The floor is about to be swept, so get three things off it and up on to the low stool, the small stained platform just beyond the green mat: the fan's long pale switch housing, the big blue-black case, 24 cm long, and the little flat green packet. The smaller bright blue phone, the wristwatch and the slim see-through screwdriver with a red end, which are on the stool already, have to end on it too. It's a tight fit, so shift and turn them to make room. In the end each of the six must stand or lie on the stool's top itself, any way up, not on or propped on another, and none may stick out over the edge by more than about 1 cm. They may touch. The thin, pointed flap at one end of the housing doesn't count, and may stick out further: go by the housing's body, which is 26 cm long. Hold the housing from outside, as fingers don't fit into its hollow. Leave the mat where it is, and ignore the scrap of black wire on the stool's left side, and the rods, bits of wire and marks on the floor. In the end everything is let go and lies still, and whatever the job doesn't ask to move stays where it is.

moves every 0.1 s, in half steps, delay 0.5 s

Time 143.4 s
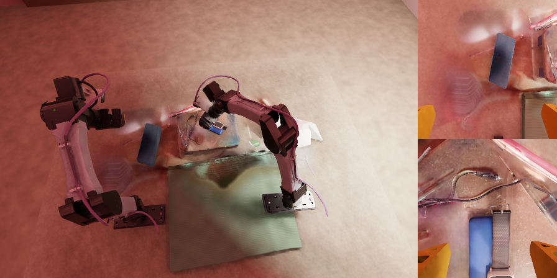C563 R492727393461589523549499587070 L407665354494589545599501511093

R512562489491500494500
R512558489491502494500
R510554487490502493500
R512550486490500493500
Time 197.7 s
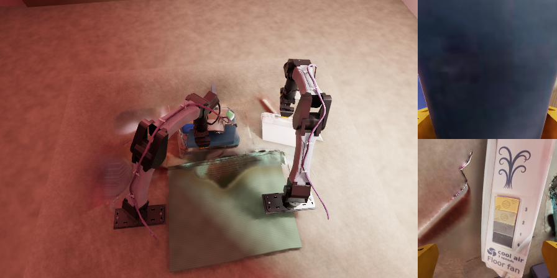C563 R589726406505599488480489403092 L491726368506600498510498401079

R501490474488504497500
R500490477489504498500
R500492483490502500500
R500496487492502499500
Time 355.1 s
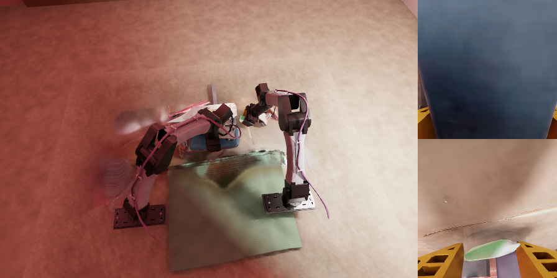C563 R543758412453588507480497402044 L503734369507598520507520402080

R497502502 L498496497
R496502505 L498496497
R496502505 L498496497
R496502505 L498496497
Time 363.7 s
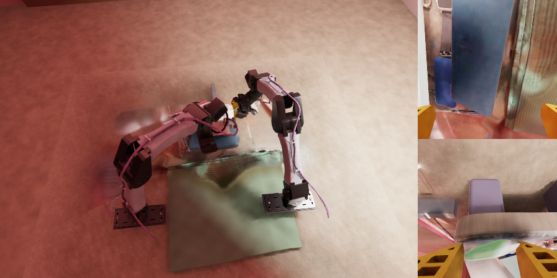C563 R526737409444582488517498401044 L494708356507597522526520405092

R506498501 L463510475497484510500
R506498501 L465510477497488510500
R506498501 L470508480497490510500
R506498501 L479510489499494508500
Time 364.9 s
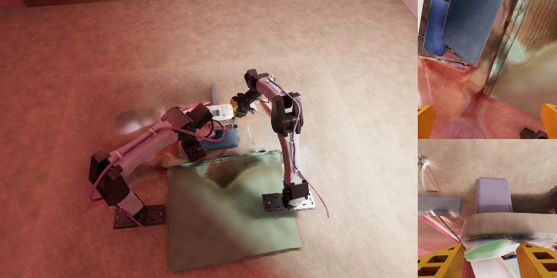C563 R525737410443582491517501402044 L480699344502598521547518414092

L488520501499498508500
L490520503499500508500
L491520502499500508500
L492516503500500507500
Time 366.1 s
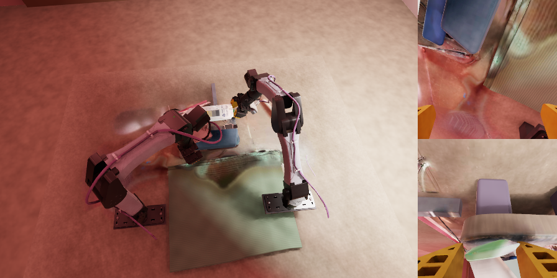C563 R526738410444582490517500402044 L476699343498598521549519415092

L503504500
L503504500
L503504500
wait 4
R498498501500500500508
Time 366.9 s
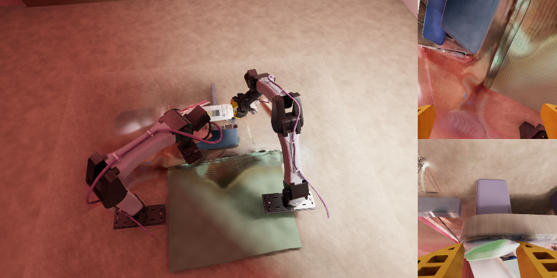C563 R526738410444582490517500402044 L476700343498598521549519415092

hold
hold
R500498503
R500498503
R498498504501500502514
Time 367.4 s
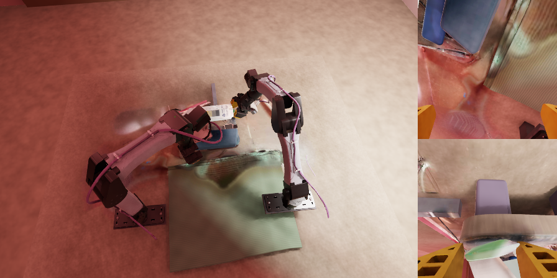C563 R526738410444582490517500402044 L476700343498598521549519415092

R498498504
R500498503501500502496
R498498504501500502489
R498498504501500502494
R497498502
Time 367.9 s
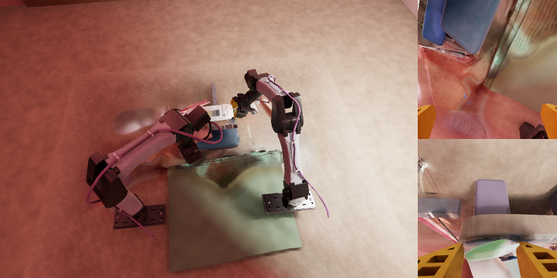C563 R526738410444582490517500402049 L477700343498598521549519415092

R498498504
R498498504
R498496504501500502505
R497496502501500502505
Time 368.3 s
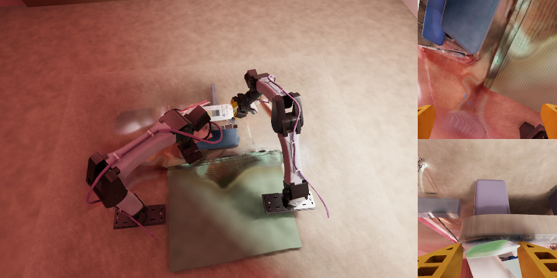C563 R526738410444582490517500402046 L477700343498598521549519415092

R497496502501500502509
R498496504500500500507
R500496503
hold
R501506494
R500506493
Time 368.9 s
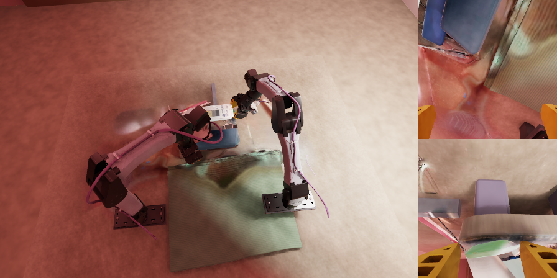C563 R526738410444582490517500402053 L477700343498598521549519415092

R501506494
R501506494
R502506496
R500506497
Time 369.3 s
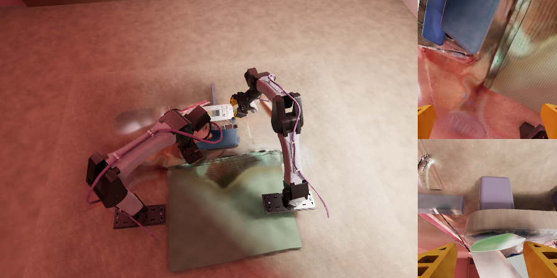C563 R526736411444582491517501402057 L477700343498598521549519415092

R500506497
R500506497
R502506499
R502506499
R500506497
R500504497
R500504497
R500506497
R500504497
R500504497
R502504499
R502504499
R500504497
R499504498
R500504497
R502504499
R502504499
R504492499
R508480501
R522462503500500497500
R536444508
R557434512511498484500
R573428510514494472500
R578432501517492462531
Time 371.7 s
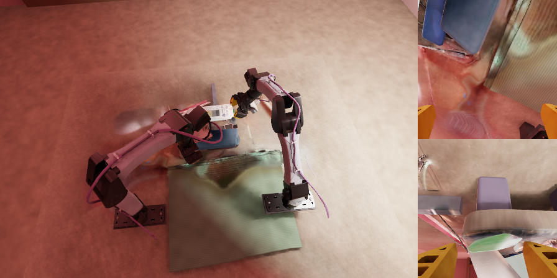C563 R526736410444582490517499402057 L477700343498598521549519415092

R572430496520490460531
R558436496519492468517
R553446497518492471500
R551460494513494475500
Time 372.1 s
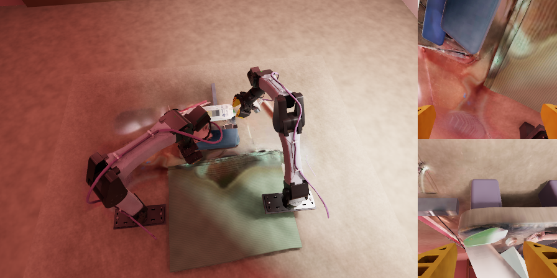C563 R532734409448585487517495402057 L477700343498598521549519415092

R548470491511494474500
R545470493510496480500
R542466496511496482500
R539464498512498483500
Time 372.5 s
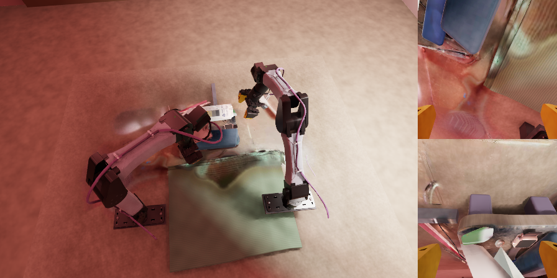C563 R539728408461592490521498402088 L477700343498598521549519415092

R533464500512498486500
R533464500510498487500
R533466500512498489500
R533466500512498489500
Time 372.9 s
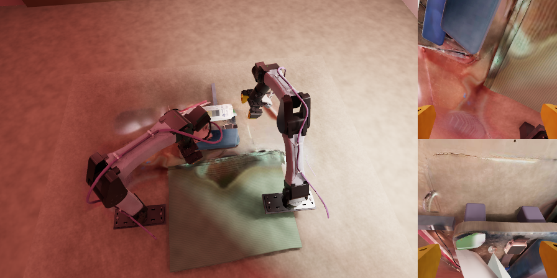C563 R543728406468594489523497403088 L477700343498598521549519415092

R527466502510498490500
R522466509511498492500
R519468508512498493500
R517468510511500494500
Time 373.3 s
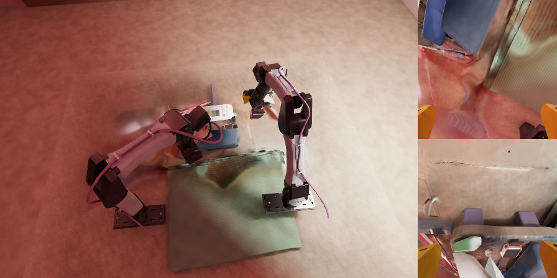C563 R545727405472595490523497403088 L477700343498598521549519415092

R516468508511500494500
R514470509509500496500
R512478506508500497500
R505490504
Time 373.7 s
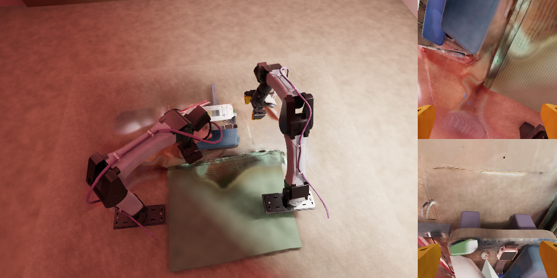C563 R546727404474596490523496403088 L477700343498598521549519415092

hold
hold
hold
hold
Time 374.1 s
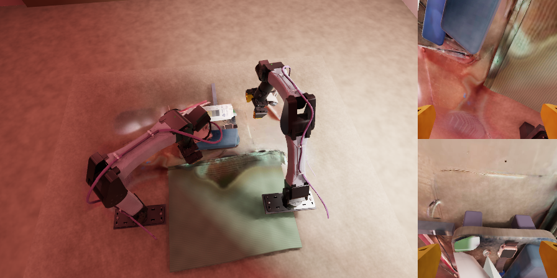C563 R548723405476597494523500403088 L477700343498598521549519415092

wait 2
R487516502500502503460 L515510504501504502460
R474530505498504507460 L532522506504506502460
R463544508498506511460 L551536511508512504460
R456558508496510515460 L564540514514516505460
R449564506493510518460 L565542519518518507460
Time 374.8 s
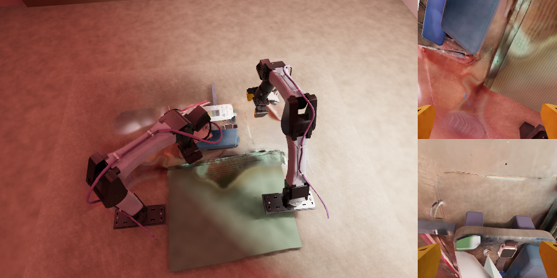C563 R549723405476597495523500403088 L477700343498598521549519415092

R444564509495510519480 L564538524522520506476
R446564508495510519500 L563538527525522506494
R451570505490510517500 L563536530528524507500
R456570501489508516500 L566536530528524507500
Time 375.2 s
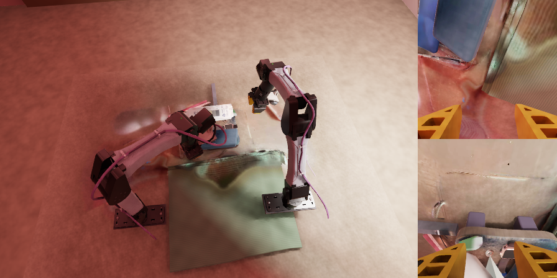C563 R548724406475597496522501402020 L483705343497598521543520412025

R458566501491506514500 L567538532529526505500
R460562497491506512500 L567538532529524505500
R460560497491504512500 L564536532528524504500
R462558496492504509500 L558534534527522502500
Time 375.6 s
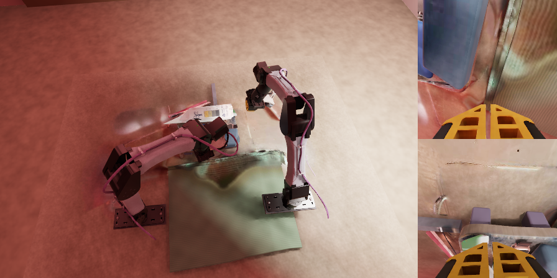C563 R543728407469595497518503402000 L493713344497596528533527409000

R466558495492504509500 L551532534526520501500
R472554493490504507500 L541530534523516500500
R477548493490502507500 L535528533521514501500
R480546493490502507500 L529526531518512501500
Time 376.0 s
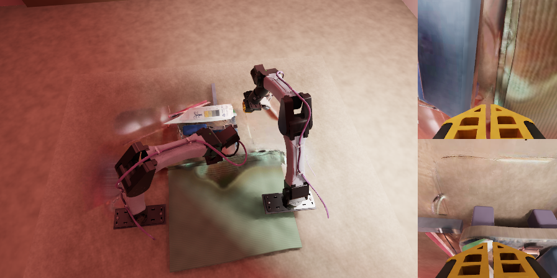C563 R540731408467594498516504401000 L502721346499593537520536409000

R480544493490502507500 L523524530518512501500
R480544493490502507500 L515514524514508499500
R481544492490502507500 L513512523513506500500
R483540490491502504500 L511510524513504500500
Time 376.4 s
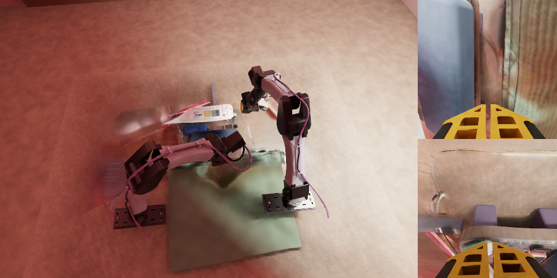C563 R538733408466594498516504401000 L508727349502590543512542410000

R490522493495500504500 L510510523511502502500
R493504500 L506512521508502501500
R497496502 L505510519508500501500
R501496502 L505508519508500501500
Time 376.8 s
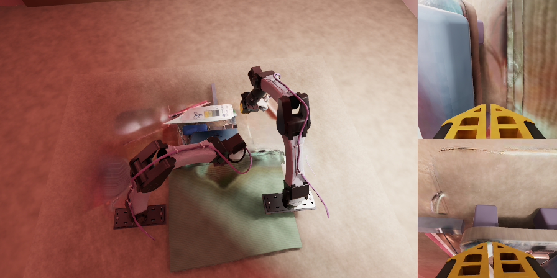C563 R537735408464593497515503401000 L510731351504589546507546411000

R503496500 L503510518508500501500
R502496499 L503512520507500502500
R502496499 L502508519507498502500
R503496500 L500504517507498502500
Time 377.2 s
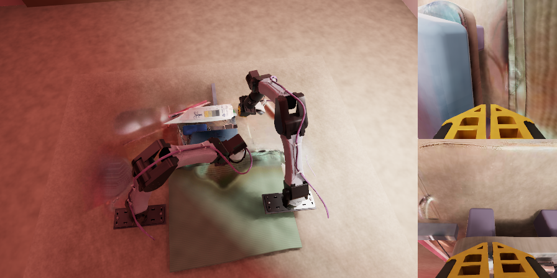C563 R535739407463593495515500401000 L512734352506588547506547412000

R502496499 L500496517507498500500
R502496499 L500492517509498498500
R503496500 L500492517507498500500
R503496500 L499492516507498500500
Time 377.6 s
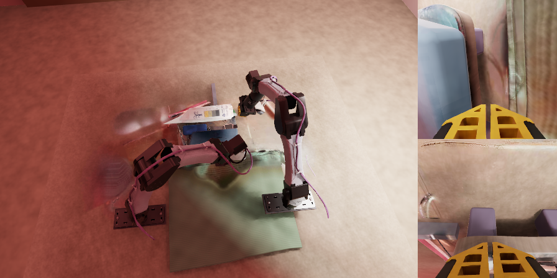C563 R535739407463593495515501401000 L512736353506588547505547412000

R502496499 L498494514506498501500
R502498499 L500494513
L500496507
L501496504
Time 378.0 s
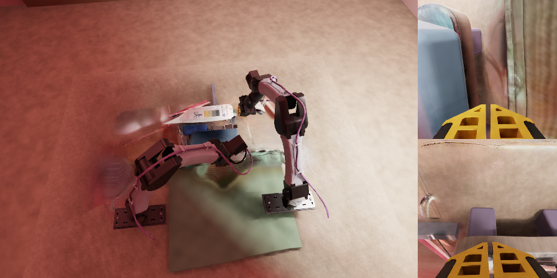C563 R535739407463593495515501401000 L513736353506588547505547412000

L504498502
hold
L503498500
R503496500
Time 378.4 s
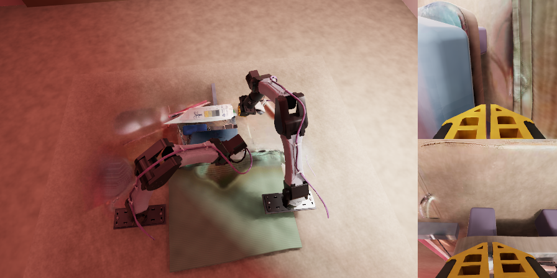C563 R535739407463593495515501401000 L512736355505587549505549413000

R503496500
R503496500
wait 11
R497498500 L501500504
R496498501 L500500507
R494498502 L499500508
R493500500 L497502510
R491498502 L497502510
R491500502 L499502508
R490498500 L499500506
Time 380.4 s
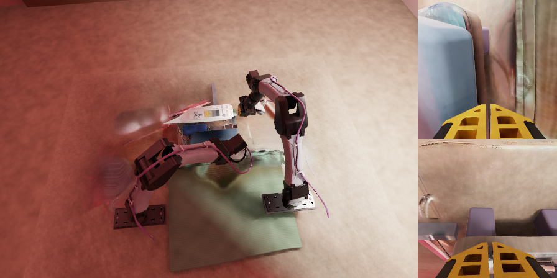C563 R535739407463593495515500401000 L512735355505587550506550413000

R491500502 L499500506
R490500503 L500500507
R490498503 L499500508
R490500503 L499500508
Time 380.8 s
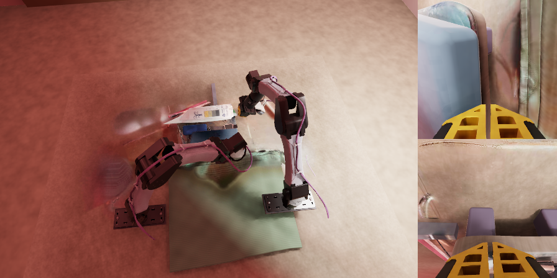C563 R535739407463593495515500401000 L512735357505586550506550413000

R491500502 L499500508
R492500503 L499500508
R492500503 L499500508
R492500503 L499500508
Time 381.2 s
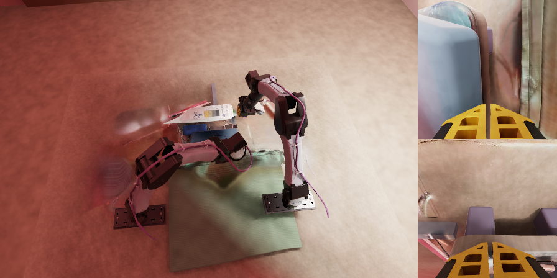C563 R535739406463593494516500401000 L512735357505586550505550413000

R494500505 L498500507
R496500505 L499500506
R499500506 L498500504
R499500506
R499500506
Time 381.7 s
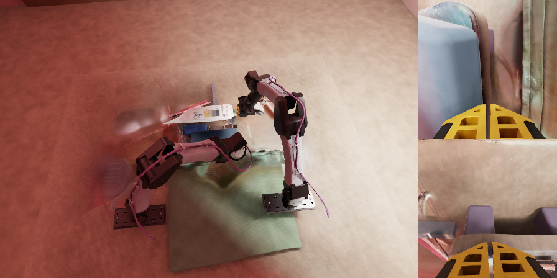C563 R534739406463593494516500401000 L512736357505587550505550413000

R499498506
R499498506
R499498506
R499498506
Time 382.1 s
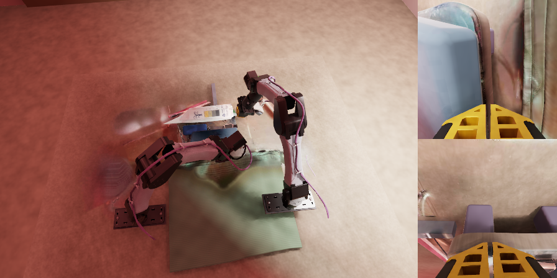C563 R533739406463593494515500401000 L512735358505587549505549413000

R499498506
R499498506
R499498506
R499498506
R499498506
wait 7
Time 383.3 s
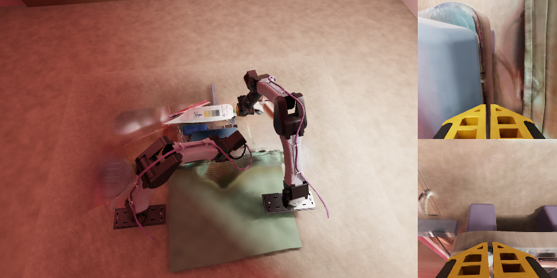C563 R533738407463593495515501401000 L512736358505587549505549413000

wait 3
R499502498 L500488490
R497502500 L499478478
R496504498 L489458463500496500500
R496504498 L483440448497492500500
R496504498 L461422439492486499500
R495504496 L451412432488482497500
R495504496 L440414428485480496540
R493504498 L432424426480478497540
R495504496 L428436424477478500540
R495504496 L429446423474478499540
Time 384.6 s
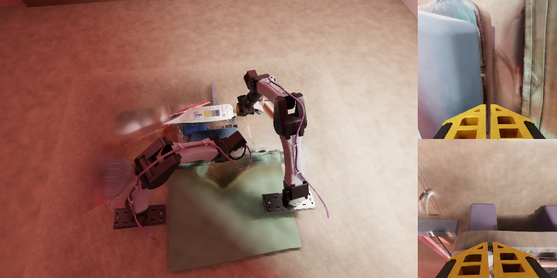C563 R533738407463593495515501401000 L510732356503587549508549413000

R498504497 L442460431476484498540
R499504498 L450466435478488497522
L457470440480490497506
L459472443480490497500
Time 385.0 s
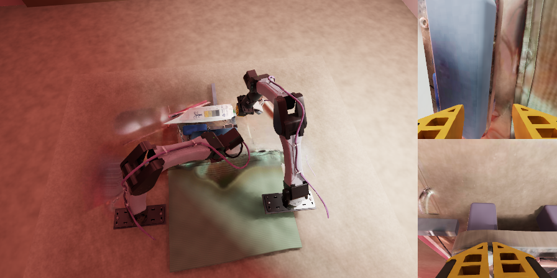C563 R532738407463593495516501401000 L503719351500588548519547414047

L461474445482492499500
L468482451483496498500
L473482455485496496500
L475482457485498496500
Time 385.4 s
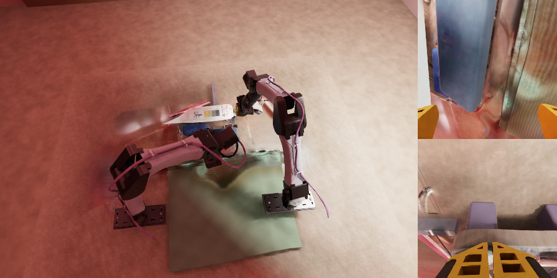C563 R532738407463593495515501401000 L498713347498590544526543413088

L473480455485498496500
L473480455485498496500
L472478453486496495500
L476482455488498497500
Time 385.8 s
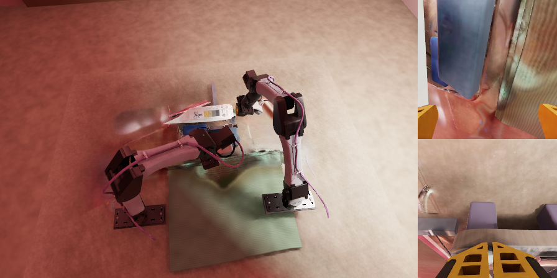C563 R532738407463593495515501401000 L494711345496591541529541413088

L480488457488498497500
L483492460486500498500
L484494462486500498500
L485494461488502497500
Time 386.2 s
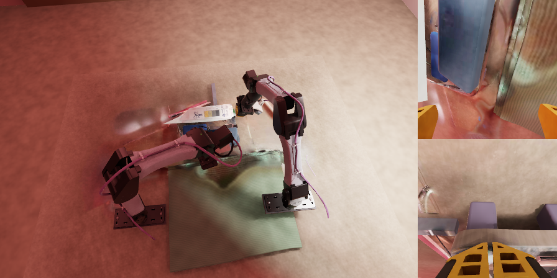C563 R532738407463593495515501401000 L493709344496591540531539413088

L487494462489502498500
L487496467490502497500
L492500476493500500500
L495506484494500502500
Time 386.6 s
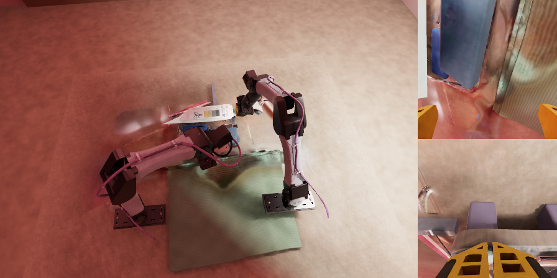C563 R532738407463593495515501401000 L492708343496592540532539414088

L500506493
L502506496
L502504499
L503504500
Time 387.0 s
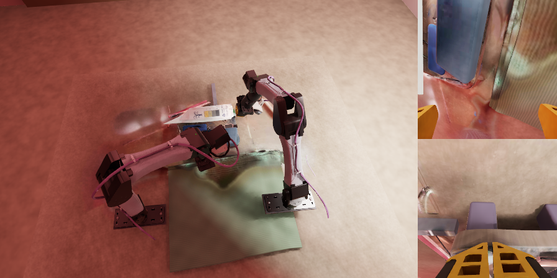C563 R532738407463593495515501401000 L490707340498593537533535412088

hold
hold
hold
hold
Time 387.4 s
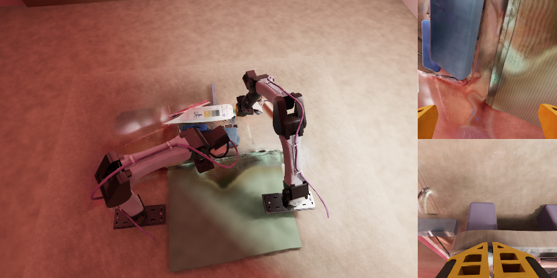C563 R532739407463593495515501401000 L489707339497594535533534412088

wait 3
R513494500
R524488502
R543474500499498496500
R558460496500496493500
R570442492500494487540
R575430486502490483540
R567420482504486482540
R561408481505486484540
R552406483508488487540
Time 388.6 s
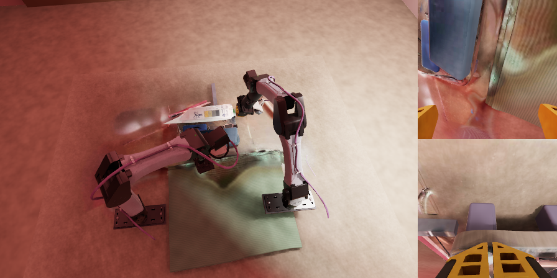C563 R534737407463593495516501401000 L490707338497594535533534412088

R551410484507490490523
R540430483506492491507
R529446485505494494500
R520456487505496496500
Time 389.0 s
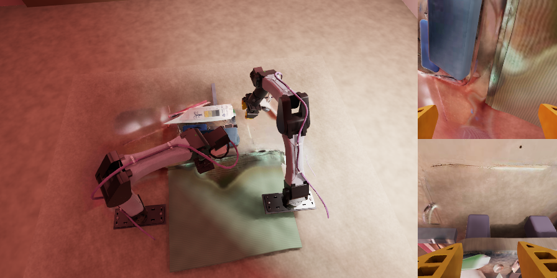C563 R543733406471595492519498402065 L490707338497594535533534412088

R516458491
R514458492
R514458492
R512462493
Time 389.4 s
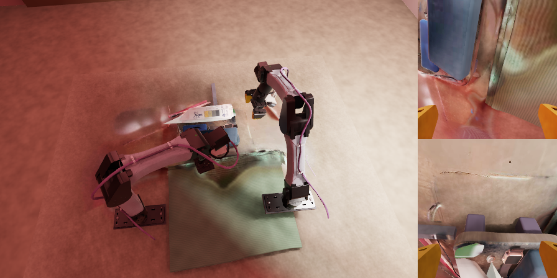C563 R548727406475597493522498403088 L490707338497594535533534412088

R510474493
R505494494
R501508494
R499514496
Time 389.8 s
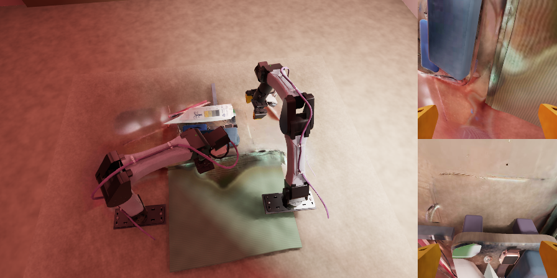C563 R548725405476597493524499403088 L490707338497594535533534412088

R500512497
R500512497
R500512497
R500512497
